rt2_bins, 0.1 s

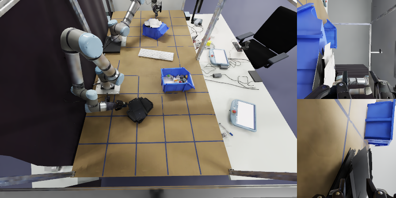R 210 -646 67, 91 26 -34, 31 16 94, 36. L 552 642 212, 15 -99 8, 4 8 100, 35. Camera 421 -1131 1018, 0 49 -87, 100 -1 -1

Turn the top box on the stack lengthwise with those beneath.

0 131 129 127 128 128 128 151 128 128 128 128 128 128 152
